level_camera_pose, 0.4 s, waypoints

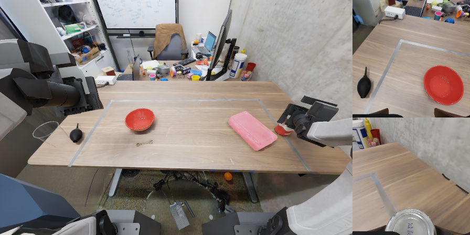R 569 468 403, 52 38 76, 82 0 -57, 74. L -308 291 317, -18 62 76, 97 -3 26, 74. Camera 541, -1 73 69, 100 1 0
R642617351552538576582500443074 L423573329482562576597497526074

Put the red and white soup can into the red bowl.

R643617351553538576582500443072
